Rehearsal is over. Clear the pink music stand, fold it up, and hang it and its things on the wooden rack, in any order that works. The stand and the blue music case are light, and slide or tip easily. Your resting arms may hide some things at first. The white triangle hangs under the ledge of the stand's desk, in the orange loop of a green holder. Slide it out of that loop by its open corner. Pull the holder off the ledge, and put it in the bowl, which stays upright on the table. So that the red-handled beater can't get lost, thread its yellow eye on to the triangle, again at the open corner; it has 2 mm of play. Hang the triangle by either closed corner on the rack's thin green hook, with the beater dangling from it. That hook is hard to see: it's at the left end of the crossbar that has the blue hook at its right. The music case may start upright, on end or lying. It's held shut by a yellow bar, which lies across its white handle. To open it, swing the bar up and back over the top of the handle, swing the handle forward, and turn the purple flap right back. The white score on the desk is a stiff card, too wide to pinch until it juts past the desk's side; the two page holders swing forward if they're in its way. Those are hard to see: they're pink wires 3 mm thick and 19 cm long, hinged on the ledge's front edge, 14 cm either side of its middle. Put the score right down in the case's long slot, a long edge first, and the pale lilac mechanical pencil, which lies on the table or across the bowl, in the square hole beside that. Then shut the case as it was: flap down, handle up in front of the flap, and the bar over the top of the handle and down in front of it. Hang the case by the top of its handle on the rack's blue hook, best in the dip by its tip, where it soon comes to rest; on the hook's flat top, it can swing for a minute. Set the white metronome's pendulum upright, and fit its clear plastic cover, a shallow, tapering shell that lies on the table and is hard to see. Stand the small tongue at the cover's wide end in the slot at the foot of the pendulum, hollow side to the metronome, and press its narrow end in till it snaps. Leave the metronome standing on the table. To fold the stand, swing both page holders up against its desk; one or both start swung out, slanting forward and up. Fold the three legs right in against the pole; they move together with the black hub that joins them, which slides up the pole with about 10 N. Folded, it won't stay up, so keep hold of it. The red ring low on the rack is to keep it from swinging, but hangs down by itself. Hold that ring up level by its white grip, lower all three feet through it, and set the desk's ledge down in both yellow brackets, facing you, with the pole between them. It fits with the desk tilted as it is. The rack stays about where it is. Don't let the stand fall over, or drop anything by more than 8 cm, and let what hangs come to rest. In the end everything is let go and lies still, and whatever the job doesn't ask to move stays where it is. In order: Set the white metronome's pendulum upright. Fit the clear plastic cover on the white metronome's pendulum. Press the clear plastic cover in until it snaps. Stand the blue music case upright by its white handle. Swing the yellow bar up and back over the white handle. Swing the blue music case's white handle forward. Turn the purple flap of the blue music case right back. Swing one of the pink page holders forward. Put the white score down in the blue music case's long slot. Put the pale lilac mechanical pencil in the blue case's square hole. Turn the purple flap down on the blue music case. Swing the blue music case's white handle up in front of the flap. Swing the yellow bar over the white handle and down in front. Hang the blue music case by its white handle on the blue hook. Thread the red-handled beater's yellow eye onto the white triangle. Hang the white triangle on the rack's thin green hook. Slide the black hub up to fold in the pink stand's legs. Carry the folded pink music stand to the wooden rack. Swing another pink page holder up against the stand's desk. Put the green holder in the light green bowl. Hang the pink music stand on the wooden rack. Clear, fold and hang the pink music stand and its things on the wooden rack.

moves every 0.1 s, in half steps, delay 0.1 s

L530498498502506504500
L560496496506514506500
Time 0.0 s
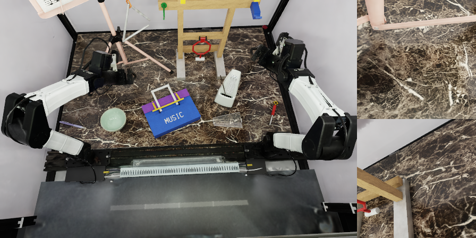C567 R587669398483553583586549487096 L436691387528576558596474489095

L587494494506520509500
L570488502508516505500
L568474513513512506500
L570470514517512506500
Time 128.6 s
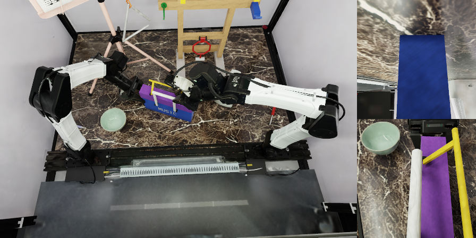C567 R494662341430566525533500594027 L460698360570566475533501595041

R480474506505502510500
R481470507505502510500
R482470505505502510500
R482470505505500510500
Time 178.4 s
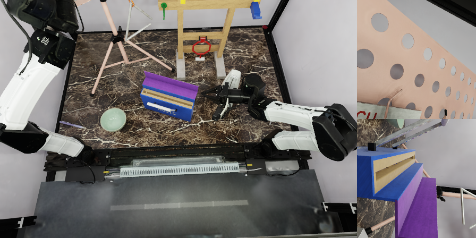C567 R522672351402513517487401501000 L424560389484460590587451493008

L478452453549550487507
L476454449550548492500
L493464460540542497500
L492470457538538503505
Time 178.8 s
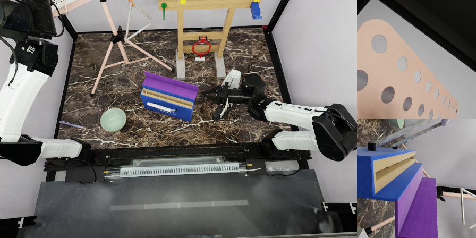C567 R522672351402513517487401501000 L412555383490443581580446472016

L492478454537536509505
L484488459535532513500
L475492453536526518506
L476494449537524524506
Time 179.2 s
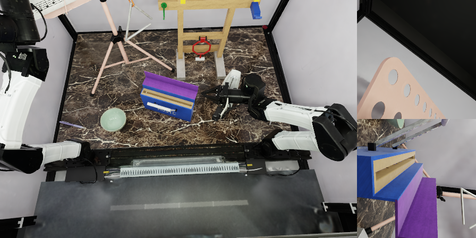C567 R522672351402513517487401501000 L403552376496430571577452457021

L475502450535522527500
L473518464527522532505
L474534478522524536500
L473548490516524539500
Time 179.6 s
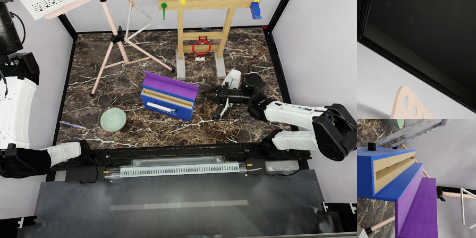C567 R522672351402513517487401501000 L391553368502419558580467451029

L485564512503534540500
L497574531491542537500
L510570540484544532500
L522566540477546525500
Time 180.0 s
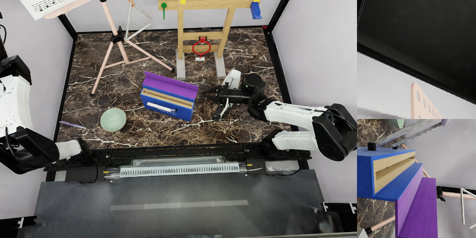C567 R522672351402513517487401501000 L383560367518417553581482444030

L527560536475544520500
L525556535473540516500
L517550537474530511500
L511548543474526507500
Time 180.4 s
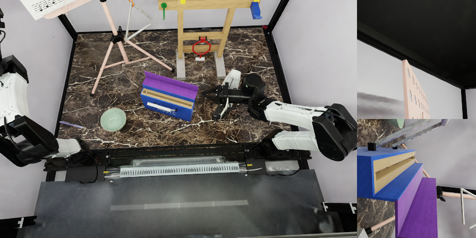C567 R522672351402513517487401501000 L385565369535423553572486432030

L509546541473524504500
L506544542473522504500
L501544546475520503500
L500544545475518503500
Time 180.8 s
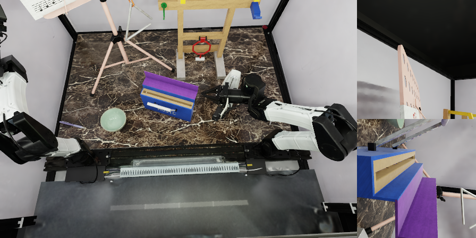C567 R522672351402513517487401501000 L387568370543428554567484427030

L500542545475518503500
L498536539477516502500
L499530535481512500500
L498524532484510499500
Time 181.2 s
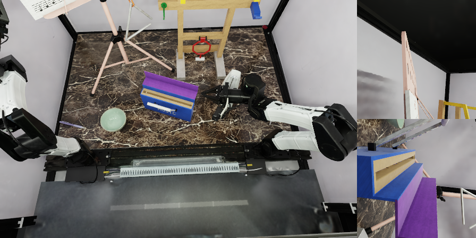C567 R522672351402513517487401501000 L387571372547432556563481424030

L498520529487506499500
L498518529487506499500
L495518530487504499500
L496516528489504498500
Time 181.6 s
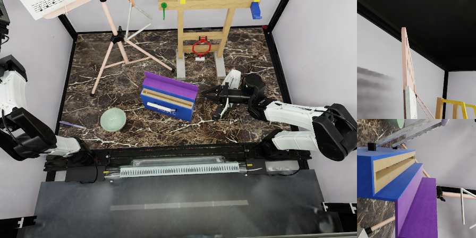C567 R522672351402513517487401501000 L387572372548433556561480424030

L498510522492504497500
L500504512494502498500
L503498502
L505494496
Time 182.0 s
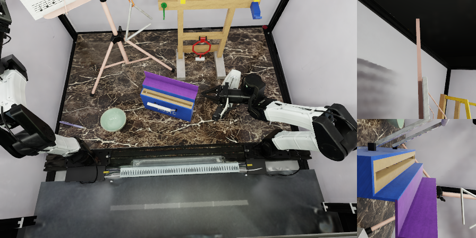C567 R522672351402513517487401501000 L386575376548435559560475424030

L507492493
L505490492
L507490490
L507490490
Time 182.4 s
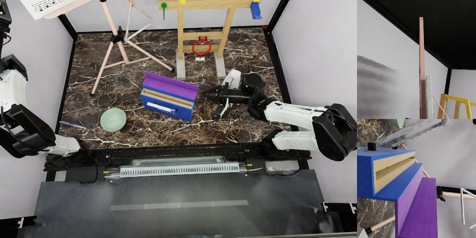C567 R522672351402513517487401501000 L386575377548436560560474424030

L505494492
L504496493
L500498496
hold
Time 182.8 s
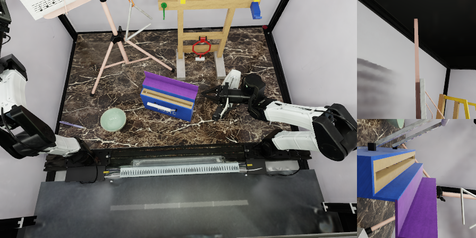C567 R522672351402513517487401501000 L387574375548435559560476424030

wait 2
L505494508
L510490514
L514482519
L512480522
L507480526
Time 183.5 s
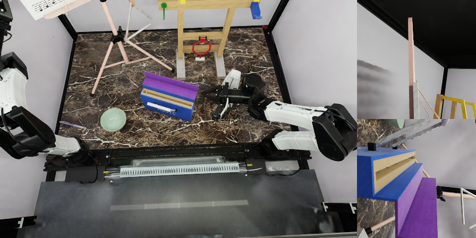C567 R522672351402513517487401501000 L390572376550436558559477423030

L505484529499496494500
L503484533499496494500
L501486536497496493500
L498486539497494493500
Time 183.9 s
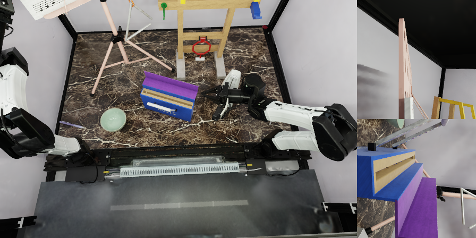C567 R522672351402513517487401501000 L393568377552435556558478422030

L497490541496494495500
L492498538496494495500
L487504532496494495500
L484508528496494495500
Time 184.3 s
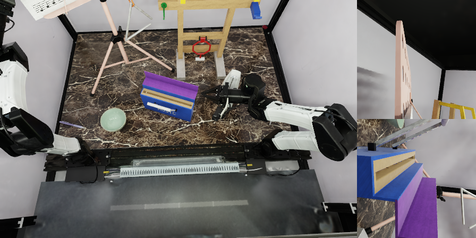C567 R522672351402513517487401501000 L395565380551435556558478422030

L484510525496494495500
L484508525496494495500
L484510525494494494500
L485508524494496494500
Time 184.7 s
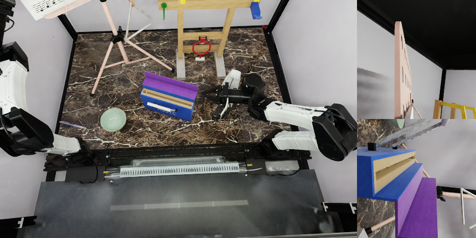C567 R522672351402513517487401501000 L395565380551435556559479422030

L486510522494496494500
L489510521494498494500
L492512516493500496500
L496512514494502498500
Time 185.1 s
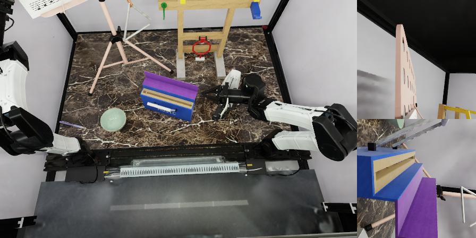C567 R522672351402513517487401501000 L394565381548433557560478423030

L500514512493502500500
L501514513493502500500
L502514511493502500500
L501514510493502500500
L501514510493502500500
L501514510493502500470
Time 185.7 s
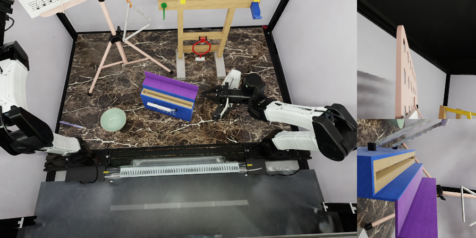C567 R522672351402513517487401501000 L393565381547433557560478423030

L501514510493502500470
L502508504496502502483
L506500494
L506500494
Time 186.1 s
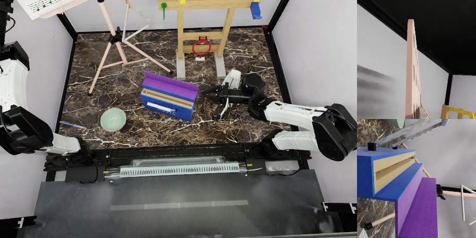C567 R522672351402513517487401501000 L392566383546434559560474424005

L506500494
L506500494
L506500494
L506500494
L506500494
L506500494
L506500494
L504500493
L505500496
L505500496
L506500494
L503500495
L503500495
L505500496
L505500496
L505500496
L502500497
L504500498
L504500498
L504498498
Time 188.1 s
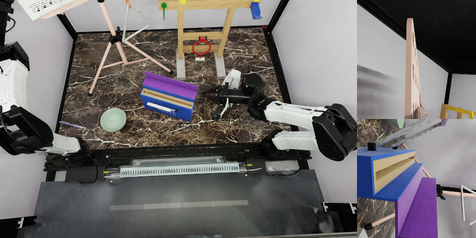C567 R522672351402513517487401501000 L393566383547434559560475424005

hold
L498490499503500499496
L496480502
L493470503504500498496
L491462503505498496496
L483450504507498490496
L475438503508494484496
L467424503511492479496
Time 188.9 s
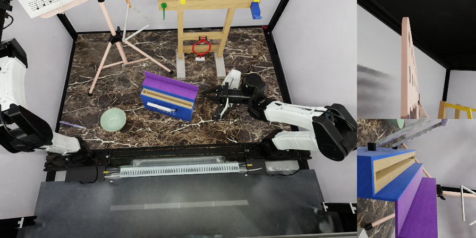C567 R522672351402513517487401501000 L394565384551437558559476423005

L460414500514490475496
L453404496518488471496
L449400491522486469496
L448398488524486466496
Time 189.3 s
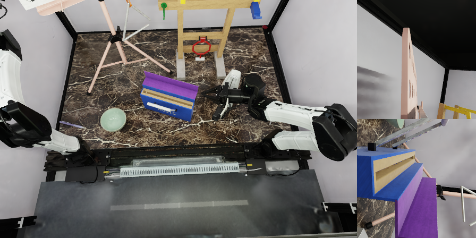C567 R522672351402513517487401501000 L394559386552438558558475422005

L445396486524484463496
L442392484525484461496
L440392483525482461496
L440394483526482460496
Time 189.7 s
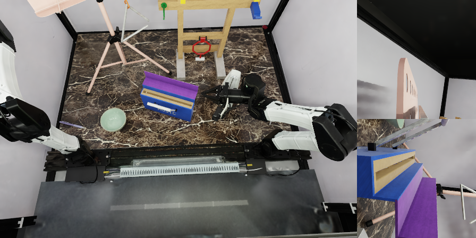C567 R522672351402513517487401501000 L391551387549434557558476422005

L440398483526484460496
L438400481526484460496
L436400480526484460496
L452412467523486465496
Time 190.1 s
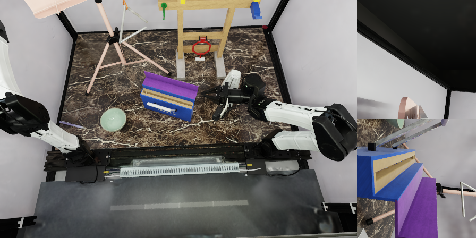C567 R522672351402513517487401501000 L388542388543429555558475422005

L467424455521486468496
L479434444518488471496
L485432435522488474496
L489432429522488476496
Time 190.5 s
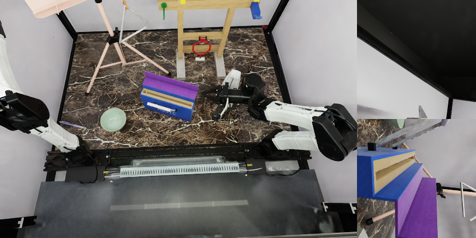C567 R522672351402513517487401501000 L386538389539427556557472423005

L488434430524486477496
L488434430526486479496
L486434429527484480496
L485436428526484481496
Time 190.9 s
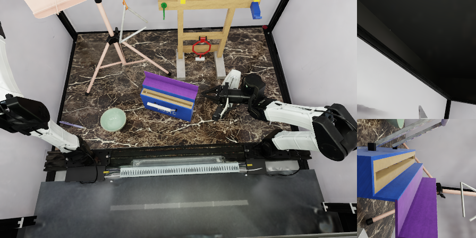C567 R522672351402513517487401501000 L388537388538427557556469423005

L486436426526484481496
L486436426526484481496
L483438430526484481496
L479442437526484481496
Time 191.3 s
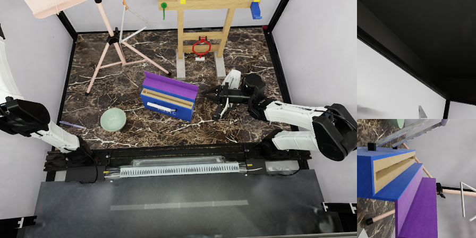C567 R522672351402513517487401501000 L390536386539427557556469423005

L476444442526484481496
L475446446526484481496
L475446446526484481496
L475448446526484481496
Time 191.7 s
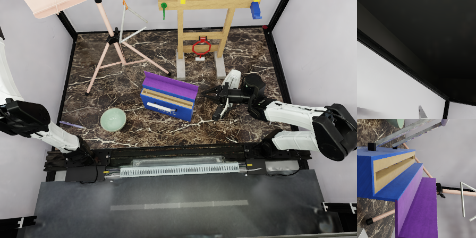C567 R522672351402513517487401501000 L390535385538427557556470423005

L479452448524486482496
L482460458520490484496
L482472472513492487496
L481488493507494490496
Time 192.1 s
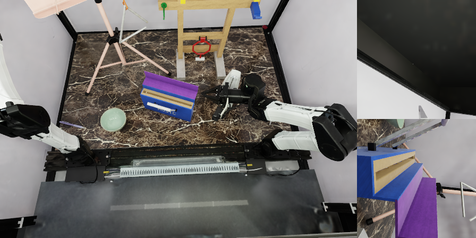C567 R522672351402513517487401501000 L389529378533420551559475423005

L482502512501496491496
L484510521495498492496
L489512524495500497496
L492514523494500498496
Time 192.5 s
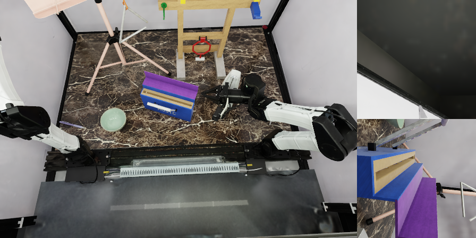C567 R522672351402513517487401501000 L388526375528417548560476423005

L495514523493502500496
L496514524493502500496
L496514521493502500496
L498512518494502501496
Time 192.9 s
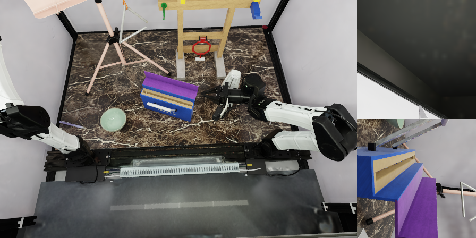C567 R522672351402513517487401501000 L387527376528417548560475424005

L500508512
L505502503
L506500499
L505498496
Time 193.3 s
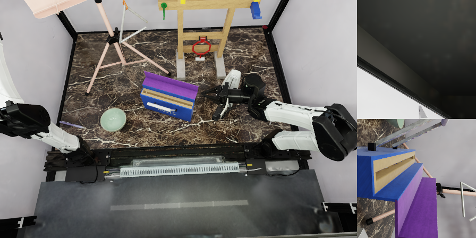C567 R522672351402513517487401501000 L387528379528418550559474424005

L503498495
L503496495
L502496494
L502496494
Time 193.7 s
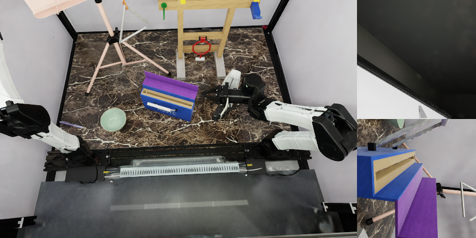C567 R522672351402513517487401501000 L387529379529419550559474424005

L502478501
L503460509
L519446507497504493496
L532452509489508488496
L554480504478506490496
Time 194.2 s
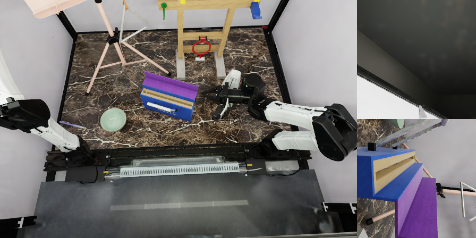C567 R522672351402513517487401501000 L389522378530418548557476422005

L564500494473500497496
L570518488472492503496
L548514481480490506496
L549518472486484515496
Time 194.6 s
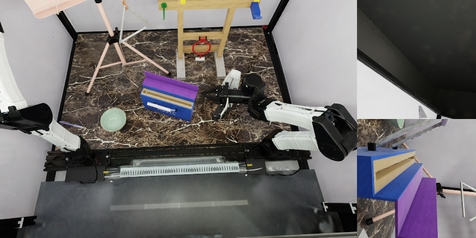C567 R522672351402513517487401501000 L402522378533424556551464422005

L550528475489482524496
L555542488487482527496
L565548485489484536496
L565550480493484541496
